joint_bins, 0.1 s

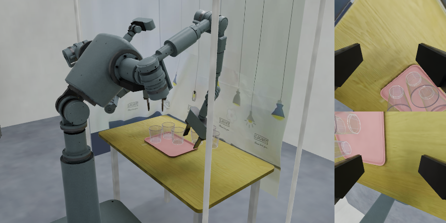R joints 68 96 -75 -102 69 -15 122, 358 -200 134, 0 44 -90, 1 -90 -44, 88. L joints -154 -92 125 -112 1 126 -80, 470 305 144, 13 12 -98, 73 -68 1, 87. Camera -658 -1383 865, 55 76 -34, 81 -59 0

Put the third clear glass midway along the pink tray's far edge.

128 128 128 128 128 128 128 254 129 126 128 128 131 128 129 255
